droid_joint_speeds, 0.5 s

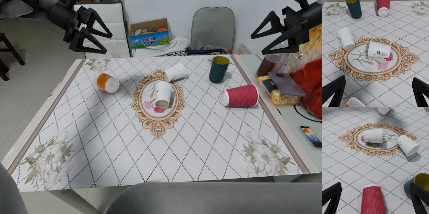R joints -79 66 -67 -78 55 -6 -80, 520 -226 251, 6 80 -60, 100 -4 5, 89. L joints -78 66 -66 -79 54 -5 -80, 521 226 253, 7 -79 -61, -100 -4 -6, 89. Torso joints 428. Base. Camera 62 61 452, 70 1 -72, 1 -100 0

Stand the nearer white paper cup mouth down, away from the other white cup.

[0.00, 0.00, 0.00, 0.00, 0.00, 0.00, 0.00, 0.01, 0.00, 0.00, 0.00, 0.00, 0.00, 0.00, 0.00, 0.01, 0.000, 0.046, -0.012, 0.021]
